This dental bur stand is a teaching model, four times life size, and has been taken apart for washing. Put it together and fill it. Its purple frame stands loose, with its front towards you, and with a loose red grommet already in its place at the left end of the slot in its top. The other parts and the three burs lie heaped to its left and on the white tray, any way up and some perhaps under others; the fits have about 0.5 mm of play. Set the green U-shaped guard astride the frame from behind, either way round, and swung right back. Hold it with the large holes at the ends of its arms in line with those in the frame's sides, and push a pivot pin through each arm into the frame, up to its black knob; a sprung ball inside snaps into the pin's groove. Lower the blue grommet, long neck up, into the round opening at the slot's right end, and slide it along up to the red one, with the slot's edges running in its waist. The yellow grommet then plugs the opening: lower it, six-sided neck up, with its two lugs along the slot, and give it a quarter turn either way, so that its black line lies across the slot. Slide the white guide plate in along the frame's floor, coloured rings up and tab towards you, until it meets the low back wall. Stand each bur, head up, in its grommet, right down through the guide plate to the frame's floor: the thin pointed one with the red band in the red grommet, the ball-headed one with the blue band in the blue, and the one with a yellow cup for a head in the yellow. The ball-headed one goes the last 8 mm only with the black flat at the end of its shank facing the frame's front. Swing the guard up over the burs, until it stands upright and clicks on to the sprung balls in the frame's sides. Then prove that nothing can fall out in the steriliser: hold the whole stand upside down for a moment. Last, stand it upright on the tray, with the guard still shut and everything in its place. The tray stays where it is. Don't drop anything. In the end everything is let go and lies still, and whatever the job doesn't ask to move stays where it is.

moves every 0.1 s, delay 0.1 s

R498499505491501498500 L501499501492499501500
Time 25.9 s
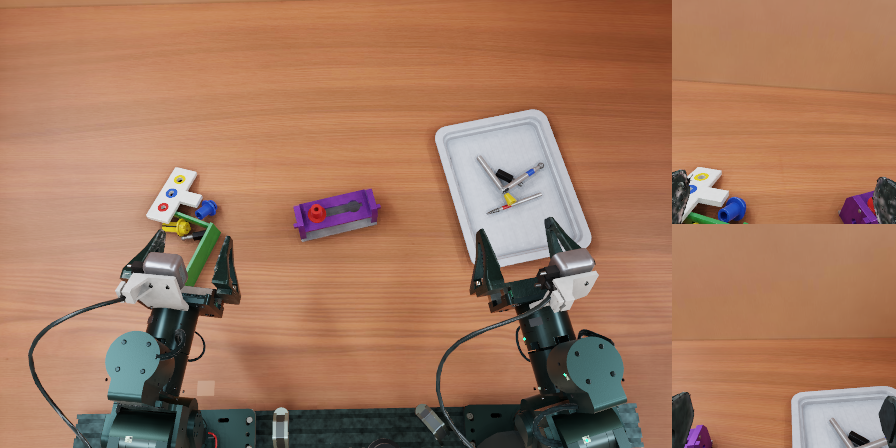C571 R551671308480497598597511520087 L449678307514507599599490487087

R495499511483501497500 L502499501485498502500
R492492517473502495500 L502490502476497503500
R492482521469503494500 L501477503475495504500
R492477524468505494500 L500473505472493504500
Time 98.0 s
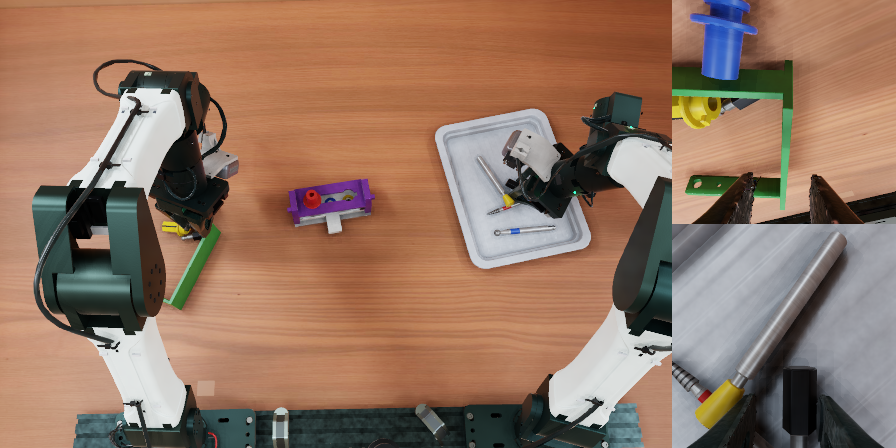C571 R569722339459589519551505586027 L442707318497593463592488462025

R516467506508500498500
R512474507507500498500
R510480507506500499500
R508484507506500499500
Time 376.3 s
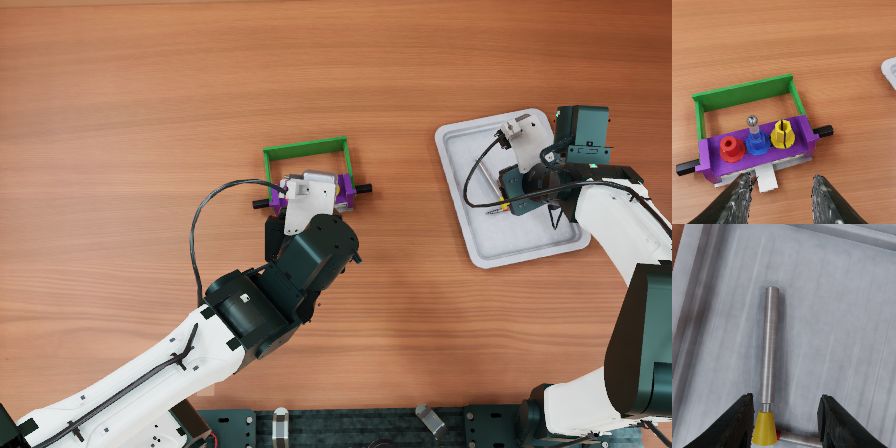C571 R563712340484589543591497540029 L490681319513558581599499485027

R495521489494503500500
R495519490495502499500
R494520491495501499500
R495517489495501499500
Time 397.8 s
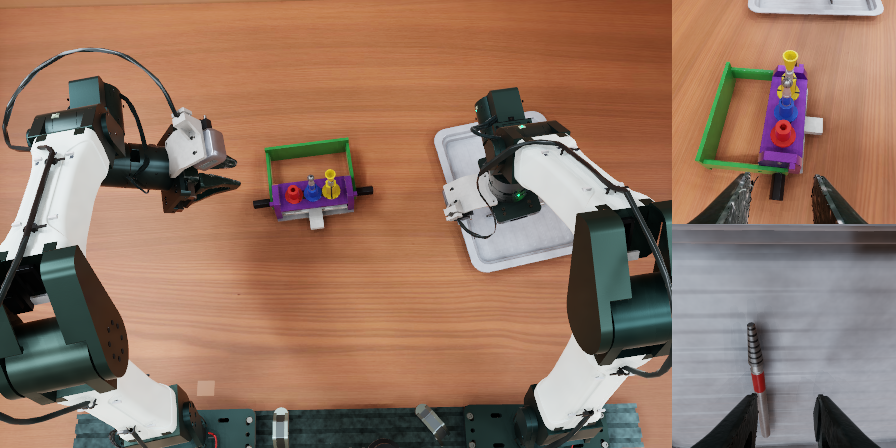C571 R565719334525596512476494597026 L461683330580558517521500402027

R501513487495499500500
R501507493497499500500
R500503498
hold
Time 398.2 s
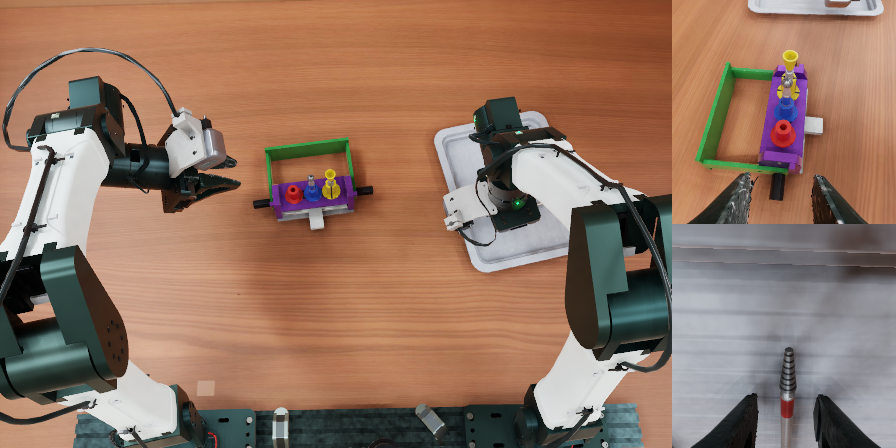C571 R565722331526596508475499597026 L461683330580558517521500402027

hold
hold
R500500500500500501474
R500500500500500501474
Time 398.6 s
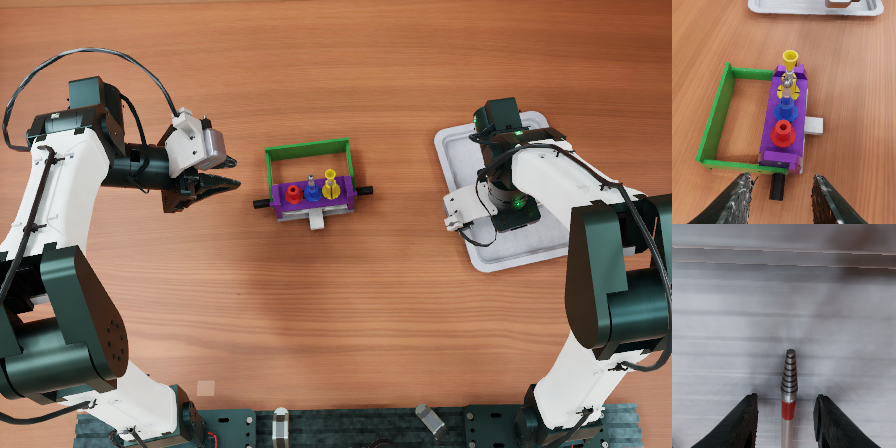C571 R565722330526596508475499597017 L461683330580558517521500402027

R500500500500500500492
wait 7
R500496500
R500492499
R498480501501501500496
R495469504504501500496
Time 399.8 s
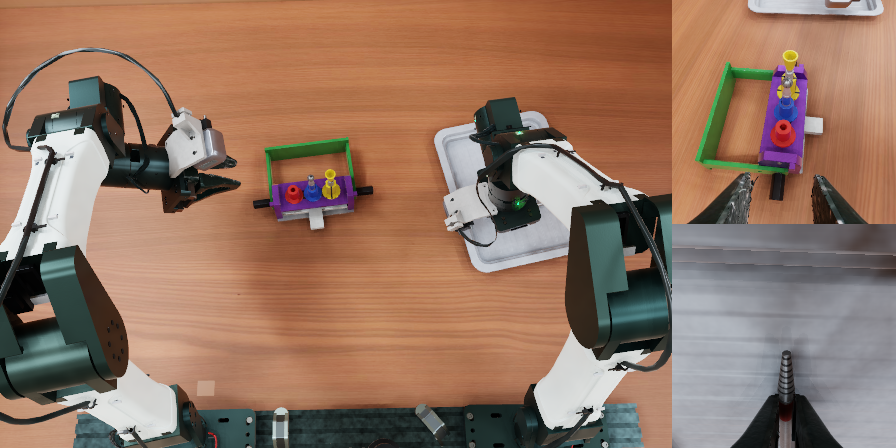C571 R565722330526596506475500597005 L461683330580558517521500402027

R482461522516506502496
R469454542528512503496
R456454546534517507496
R450458545536521510496
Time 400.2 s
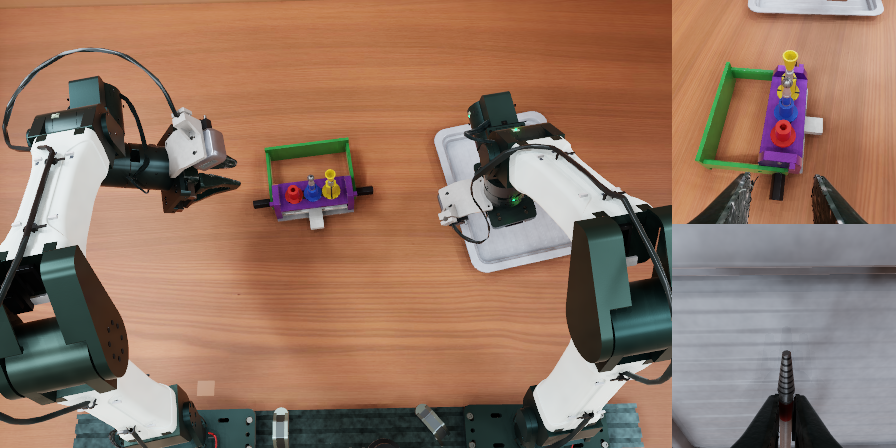C571 R560717333525596514480491597005 L461683330580558517521500402027

R450460538535523513496
R450461533533524516496
R449461526531524520496
R449462520530524523496
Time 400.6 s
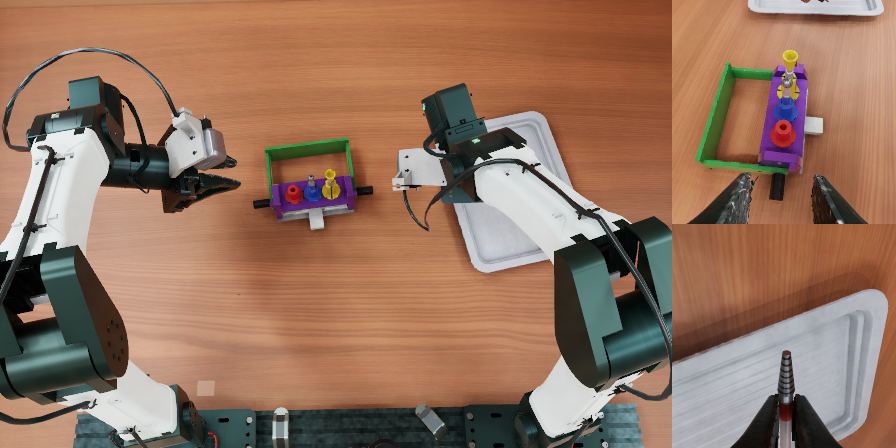C571 R543709346517589543499457590005 L461683330580558517521500402027

R448463514528523527496
R448464509526523529496
R448464504523521533496
R447463501522520535496
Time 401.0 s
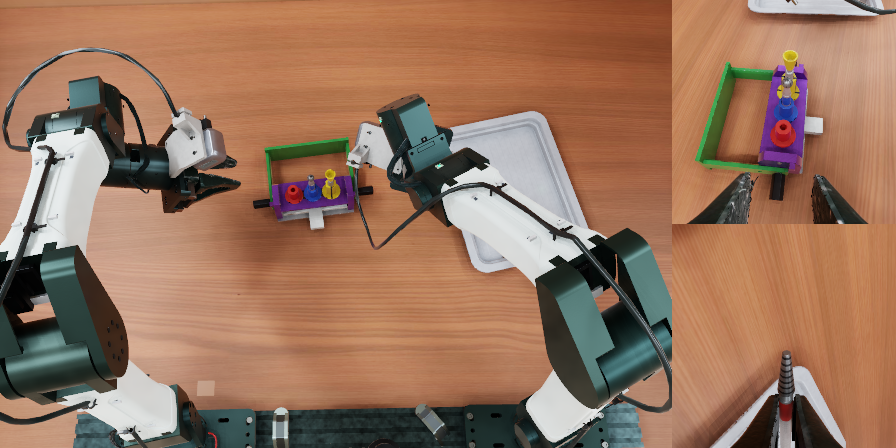C571 R524702351504576564528437573005 L461683330580558517521500402027

R447463496520519538496
R447463492519518541496
R450465487515516543496
R453466484513514544496
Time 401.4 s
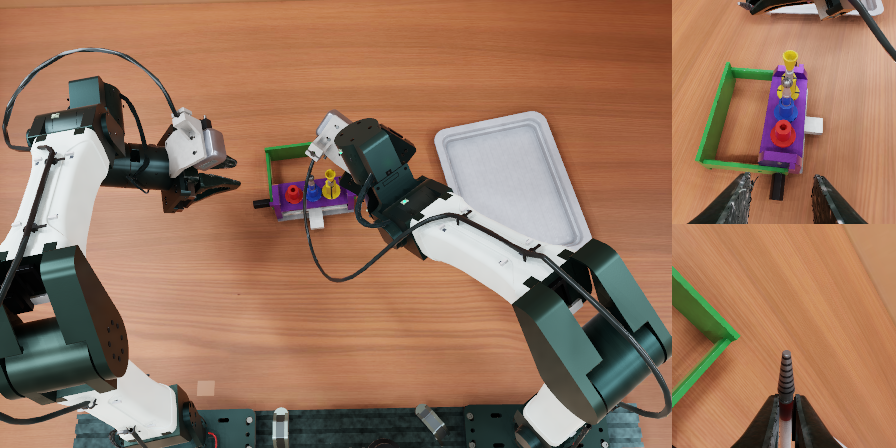C571 R504696351488560579560441554005 L461683330580558517521500402027

R459468482510512542496
R464470480507510541496
R469475479505509538496
R471477479504507537496
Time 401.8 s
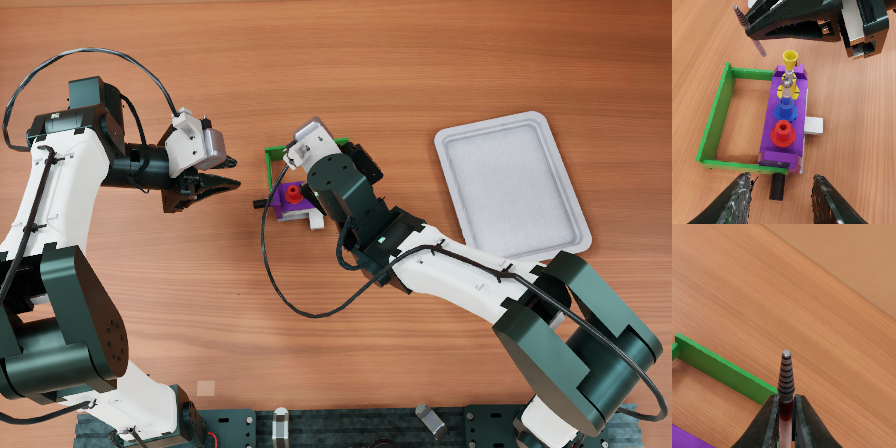C571 R489690345473543586583465543005 L461683330580558517521500402027

R474484479502506533496
R477493479500505530496
R485506483499504521496
R490516486498504512496
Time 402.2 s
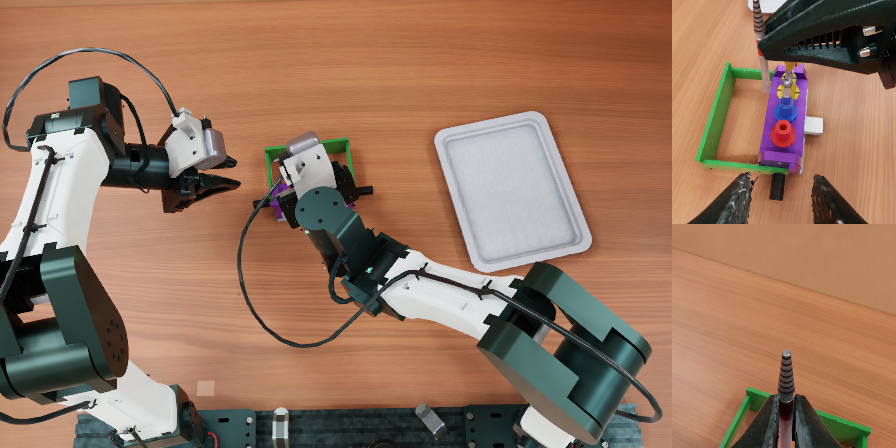C571 R480685339463528589591492540005 L461683330580558517521500402027

R496513492498504506496
R498504495499503504496
R499496498500503504496
R499494498500503504496
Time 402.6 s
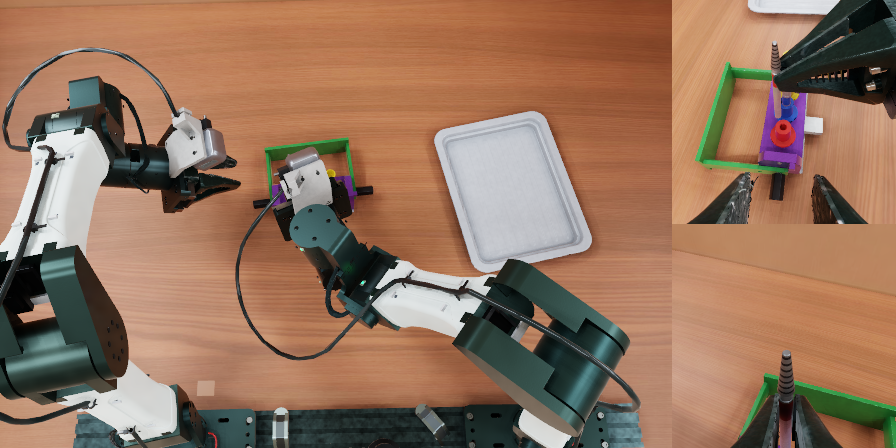C571 R478690337463529588592498539005 L461683330580558517521500402027

R499495498500502503496
R498494498500502503496
R498495498
R499495499
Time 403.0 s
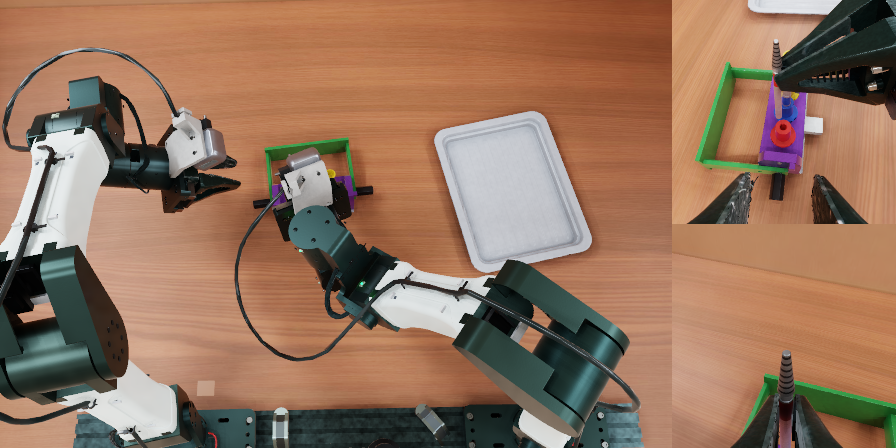C571 R478689336464529589593499538005 L461683330580558517521500402027

R499495500
R499495500
R499495500
R498494501
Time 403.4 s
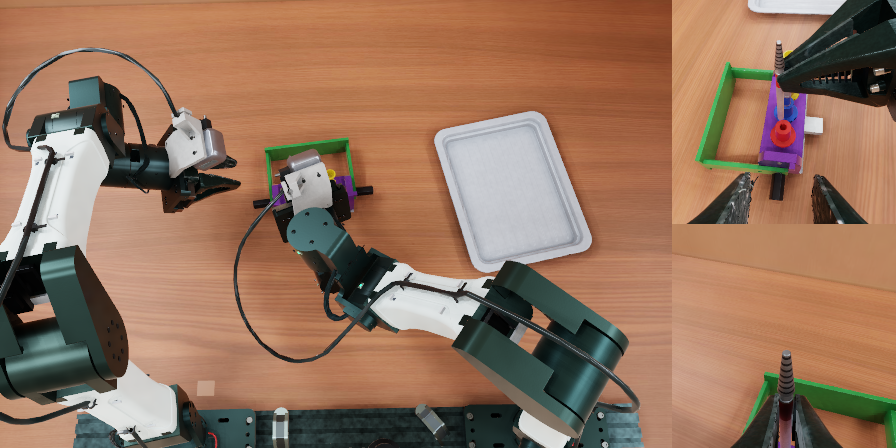C571 R479690336465529589593500537005 L461683330580558517521500402027

R499494501
R499494501
R499494501
R499494501
R499494501
R499494501
R498495501
R499497501
hold
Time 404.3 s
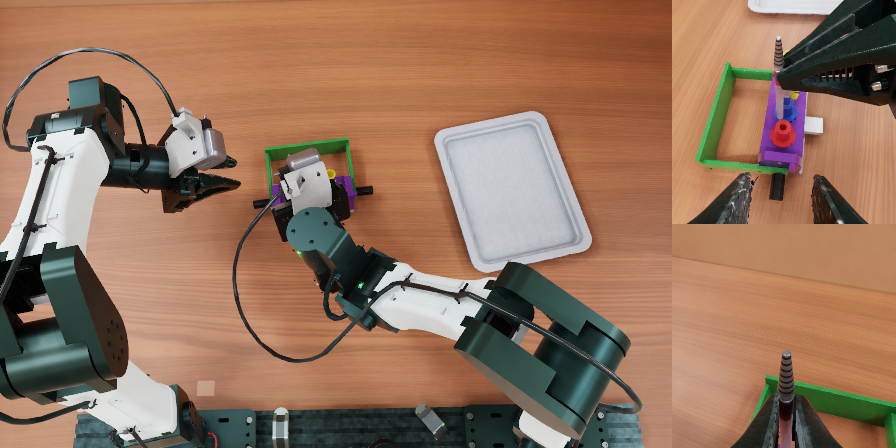C571 R478689336465528589593500537005 L461683330580558517521500402027

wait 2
R498502498
R496503496500499500496
R496504496
R497505496
R499506498
R499506498
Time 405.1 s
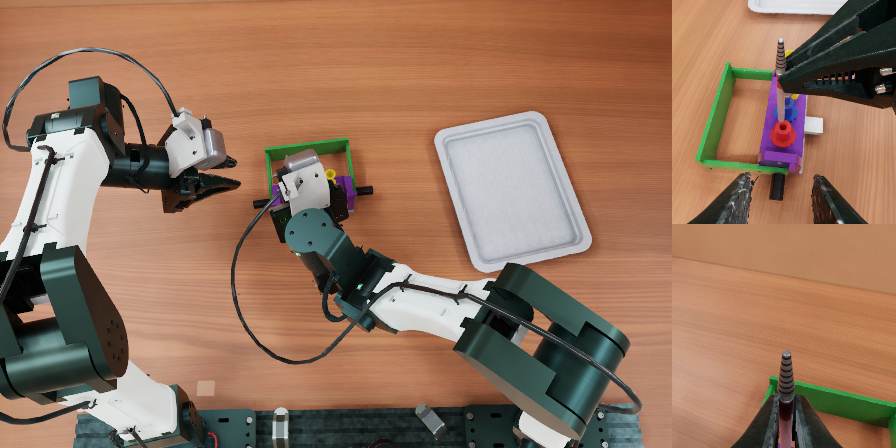C571 R478688336464528589593501537005 L461683330580558517521500402027

R499507498
R500507498
R500507498
R500507498
R500508498
R500508498
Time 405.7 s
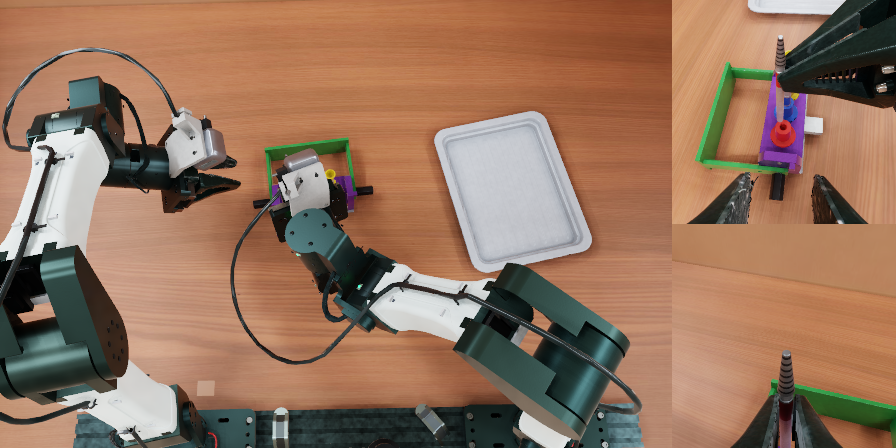C571 R477688336464527589593501537005 L461683330580558517521500402027

R501509499
R502509499
R502509499
R502509499
R502508499
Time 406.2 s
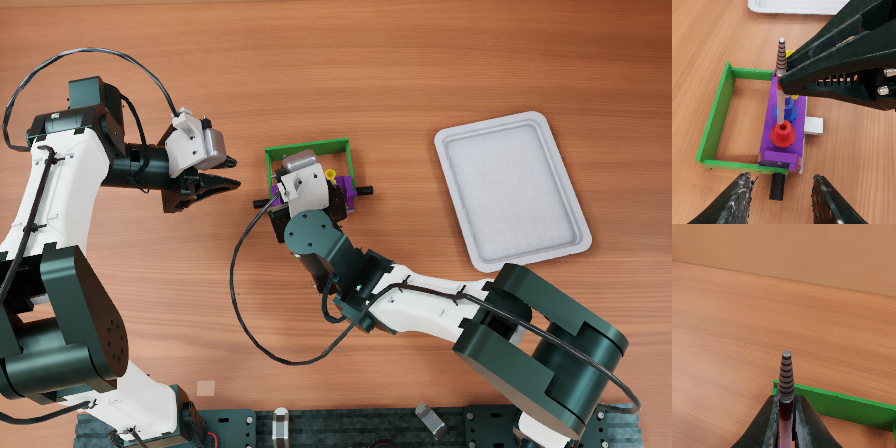C571 R477688335463527589593501538005 L461683330580558517521500402027

R502505499
R501502500
R501501500
hold
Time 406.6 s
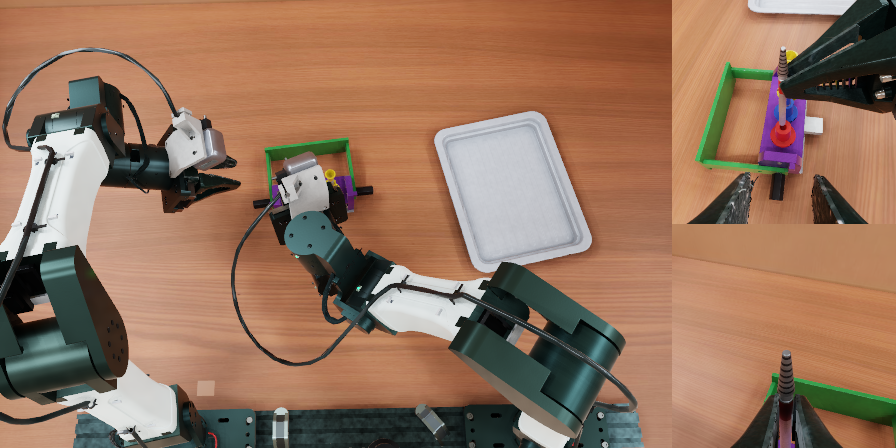C571 R477689335464528589593500538005 L461683330580558517521500402027

R501502500
R500503500
R500505500500500499496
R500505500
R500504500
R500503500499500499496
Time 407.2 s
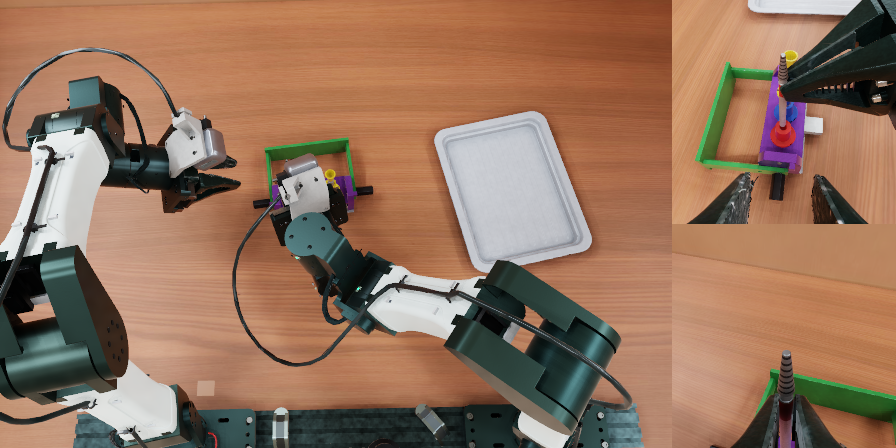C571 R477691335464528589593500537005 L461683330580558517521500402027

R500502500
R500502500
R500503500
R500504500
R500504500499500498496
R500503500
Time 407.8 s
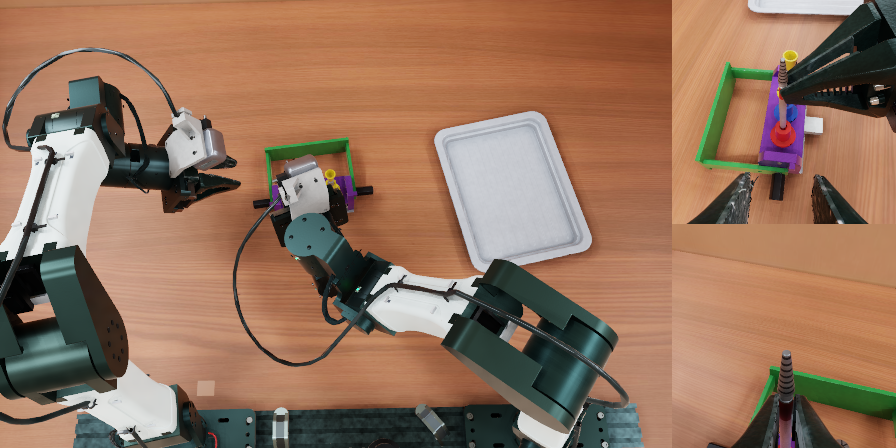C571 R477692335464529589593500537005 L461683330580558517521500402027

R500504500
R500505500
R500506500
R500505500499500498496
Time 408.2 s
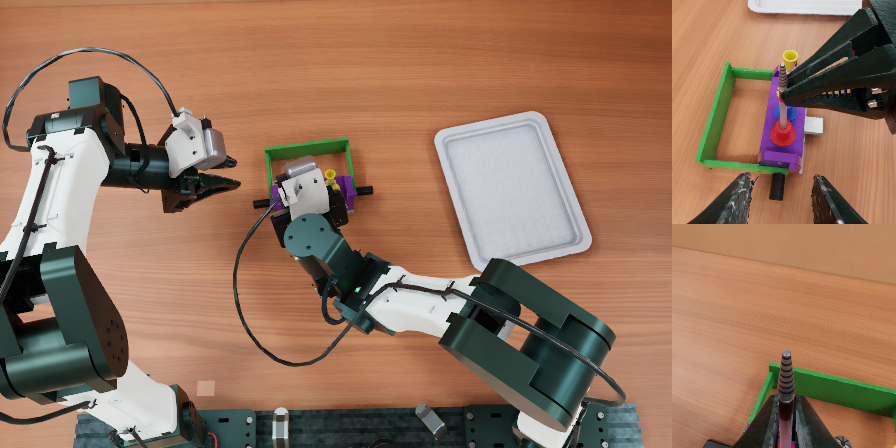C571 R478693335465530589593499537005 L461683330580558517521500402027

R500503500
hold
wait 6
R500502500501500501496
R501503499502500503496
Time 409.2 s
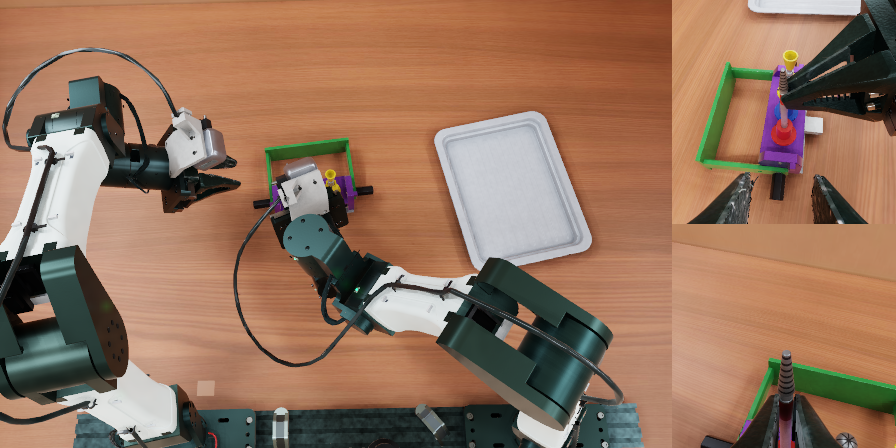C571 R478694335465531588593498537005 L461683330580558517521500402027

R501509499502500502496
R502513499
R501516499
R501515499
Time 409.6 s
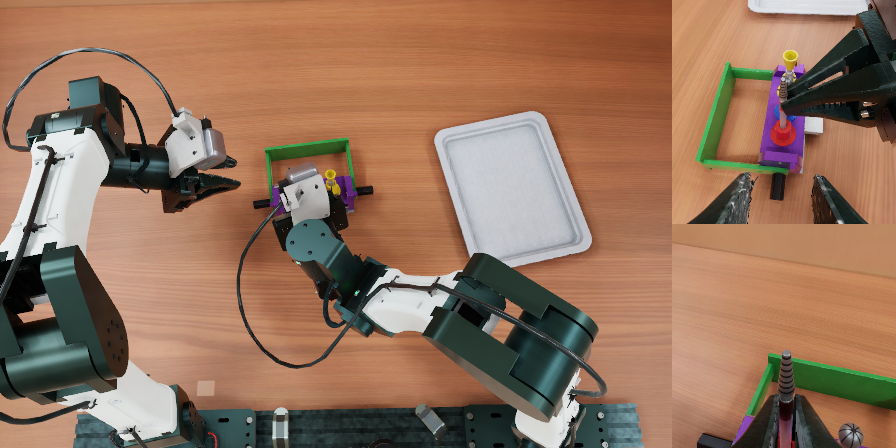C571 R478698335465529589593499537005 L461683330580558517521500402027

R501510499
R501508499
R501507499
R501508499
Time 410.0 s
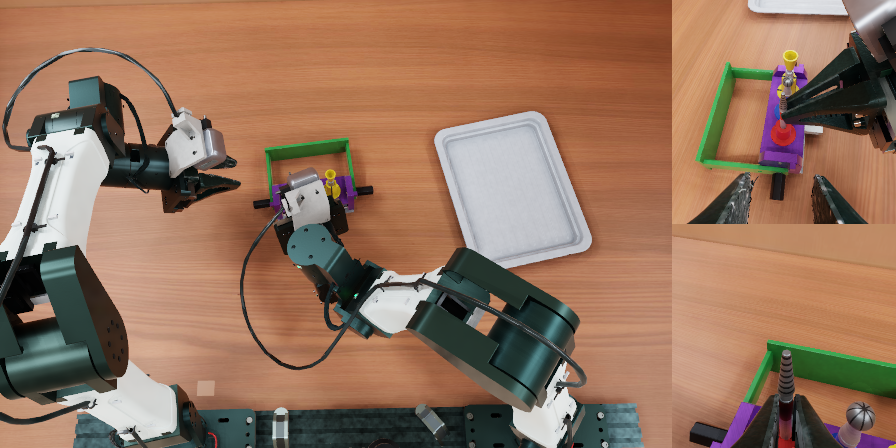C571 R478702335465529589593499537005 L461683330580558517521500402027

R501507499
R500505499
R500506500
R500506500
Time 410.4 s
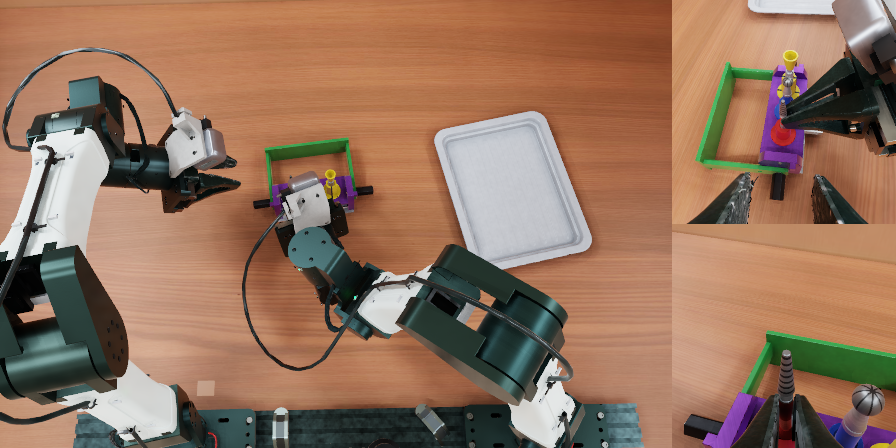C571 R478705335465529589593499537005 L461683330580558517521500402027

R501504500
R501502500
hold
hold
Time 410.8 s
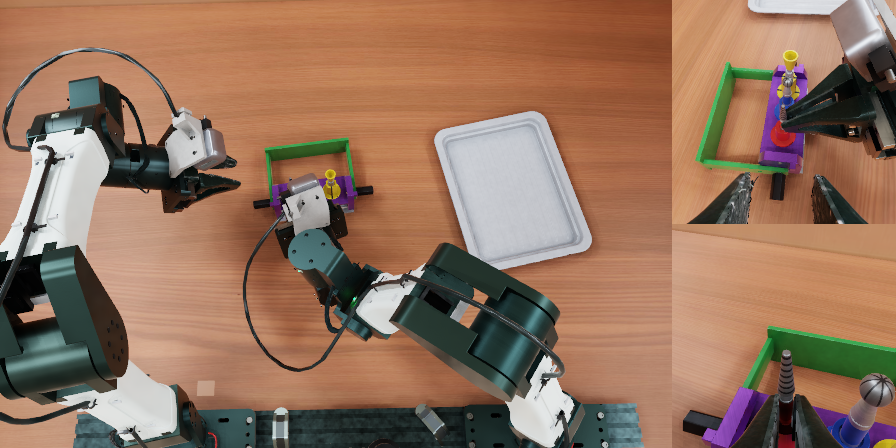C571 R477706335465529589593499537005 L461683330580558517521500402027

R501500500501500501519
R501500500501500501519
R501500500500500500513
hold
R502494497
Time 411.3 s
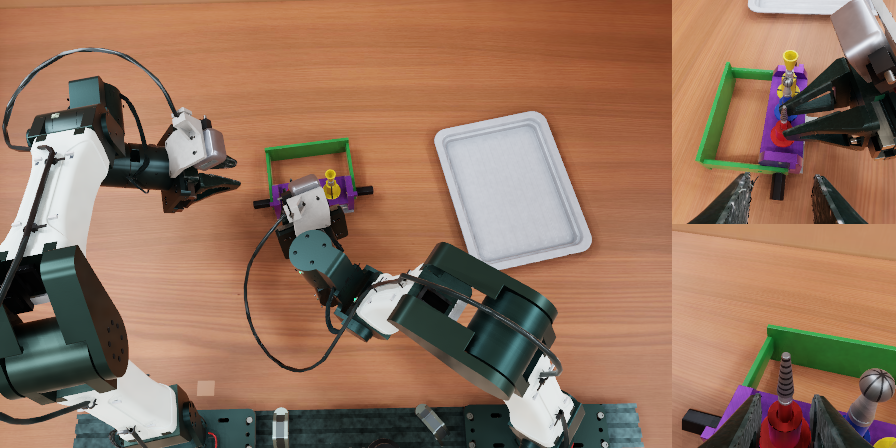C571 R477706335464529589593500537022 L461683330580558517521500402027

R503491494
R503486492500501500500
R501477491
R501463488502500504500
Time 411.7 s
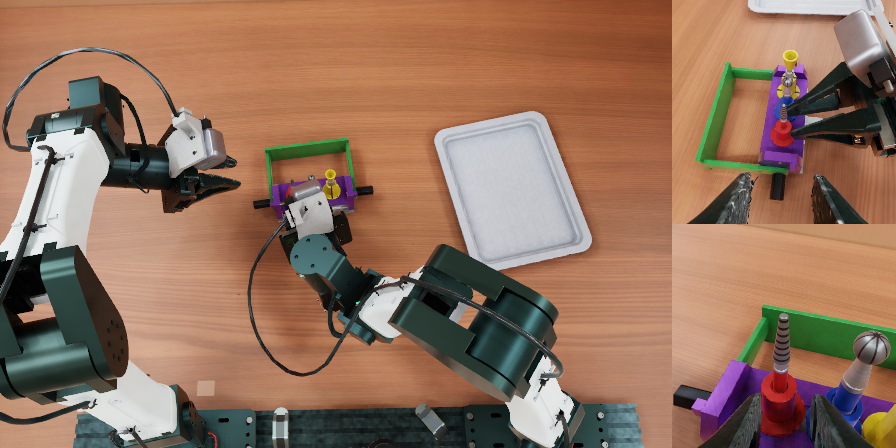C571 R479709333466532588593496537022 L461683330580558517521500402027

R504456484502500504500
R507453493496499508528
R509453504491498512528
R511454514483495517514
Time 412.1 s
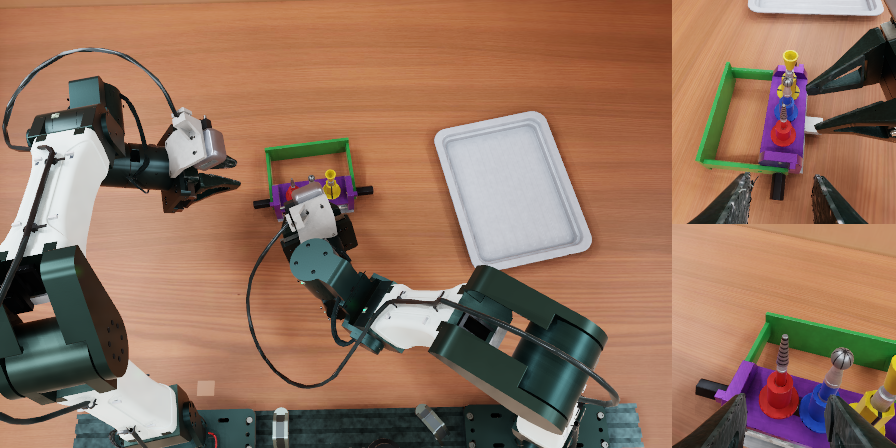C571 R482701328466537587592495538043 L461683330580558517521500402027

R512453521477493522500
R508453525472490528500
R503454524469487532500
R502468521466485532500
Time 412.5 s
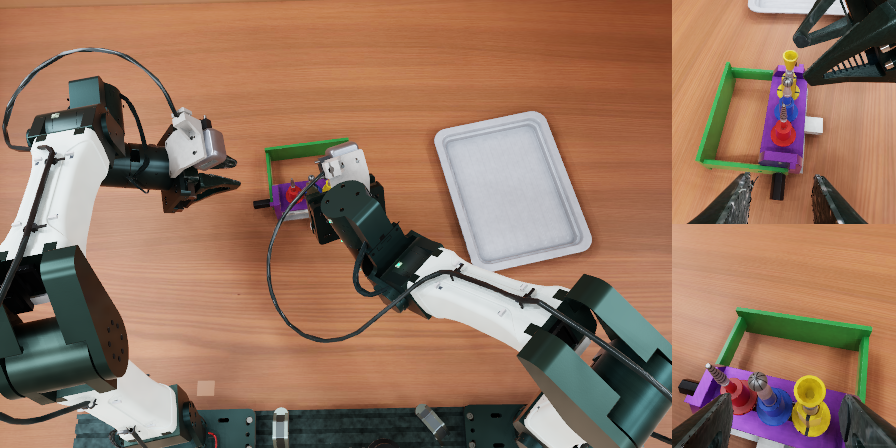C571 R492696335461557572592516537049 L461683330580558517521500402027

R502477518465484532500
R501490516464482532500
R502505515462481530500
R503517512463482528500
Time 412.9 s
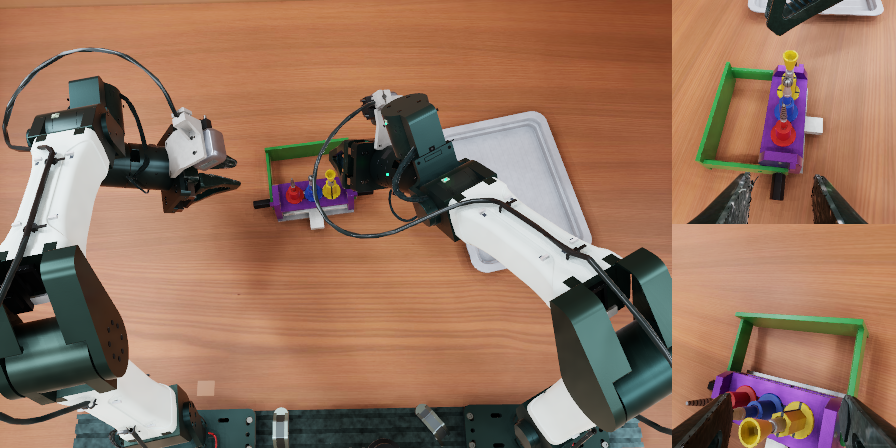C571 R499696344442569543582551528049 L461683330580558517521500402027

R503517513467483528500
R501514512475485526500
R501512513481487524500
R499505511489489519500
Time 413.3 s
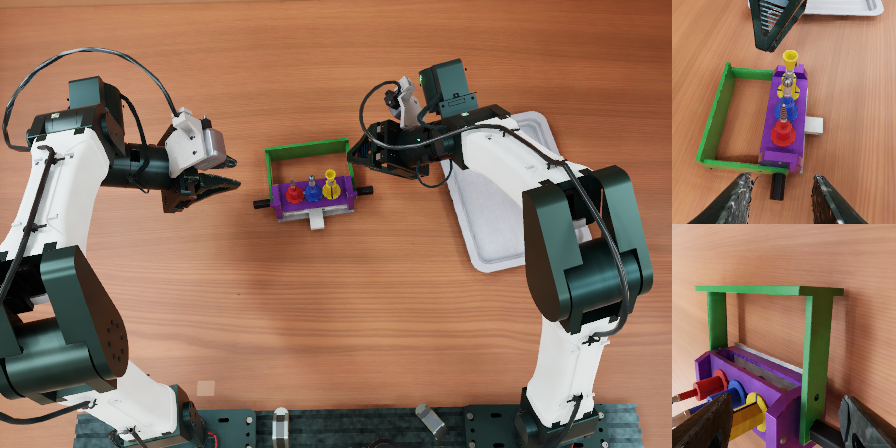C571 R504710347426567507567574507049 L461683330580558517521500402027

R498500511494492516500
R497490510500494513500
R497485509503496510500
R498483507504497508500
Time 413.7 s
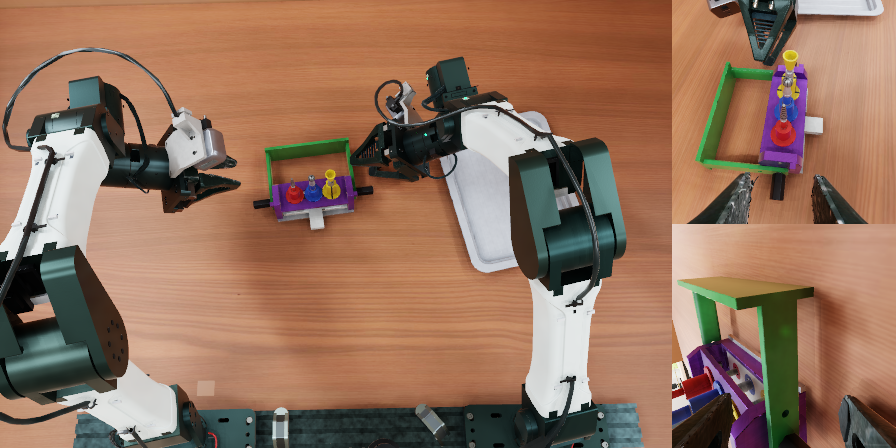C571 R504716348420559495559581501049 L461683330580558517521500402027

R499484507504498506500
R500486507503499505500
R500486508503499505500
R500489506502499504500
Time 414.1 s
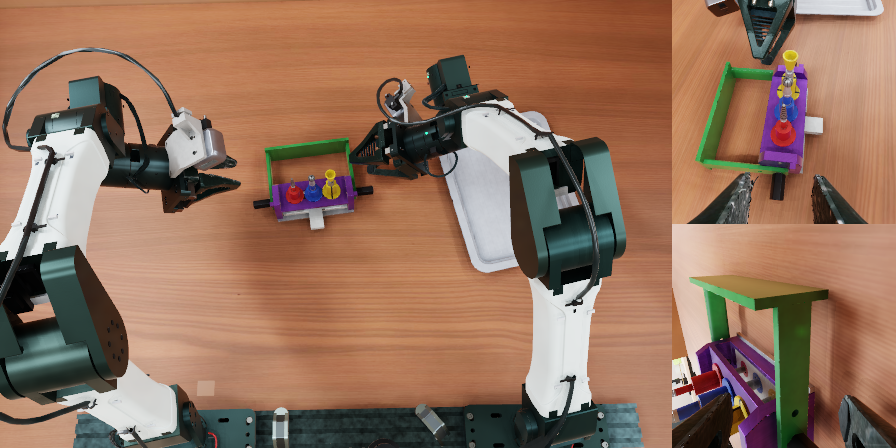C571 R504714349418557494557582503049 L461683330580558517521500402027

R500493504501500503500
R500497501
hold
hold
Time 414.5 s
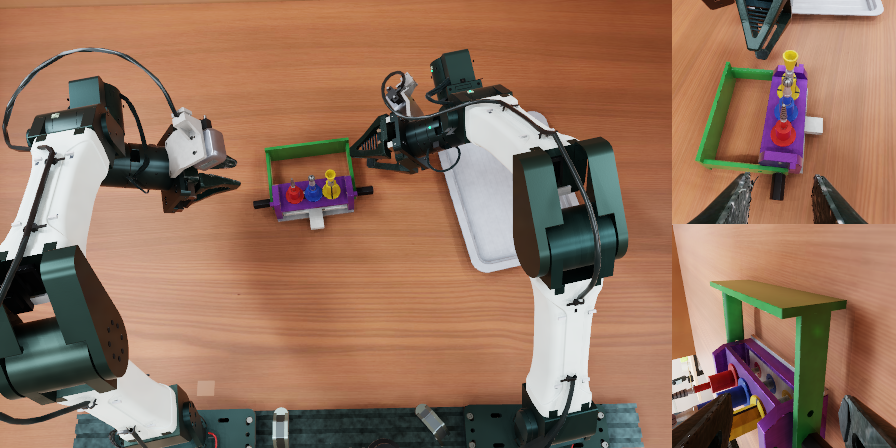C571 R504711350416554495554584505049 L461683330580558517521500402027

hold
hold
R496505501
R494508502500500500500
R492511501
